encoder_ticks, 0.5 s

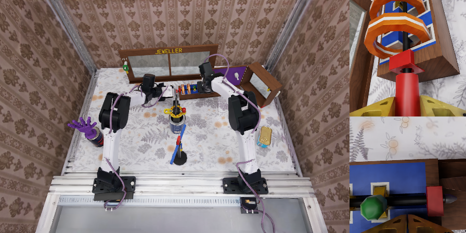R joints 18 129 104 -36 7 12, 525 -148 65, 48 4 -87, 8 -100 0, 0. L joints -20 132 87 8 37 66, 521 38 52, 42 -76 -49, -81 -8 -58, 19. Camera -172 -22 947, 50 4 -86, 2 -100 -4
2247,3511,3228,1634,2130,2188,0,1817,3554,3035,2145,2465,2805,19

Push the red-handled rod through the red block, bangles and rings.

2253,3525,3215,1604,2111,2187,0,1818,3542,3039,2114,2437,2816,0
